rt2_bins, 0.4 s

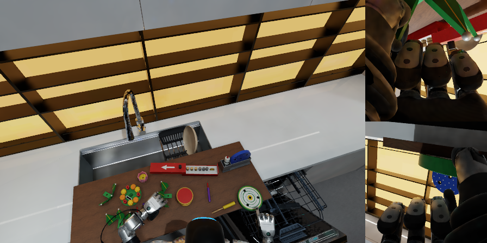R 178 -296 32, 81 11 -58, -57 -8 -81, 44, tips 9 -78 147, 8 -134 145, 12 -90 92, 28 -90 92, 44 -95 87. L 215 170 61, 37 -25 -89, 57 -70 43, 4, tips -4 105 130, -7 119 129, 0 97 84, 14 99 85, 28 102 82. Camera -56 61 1038, 63 1 -78, 1 -100 -1

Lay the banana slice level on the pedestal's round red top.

0 146 130 122 128 128 128 136 128 128 128 128 128 128 128 128 128 128 128 128 128 128 128 128 128 128 128 128 128 255 128 128 128 128 128 128 128 128 128 128 128 128 128 128 128
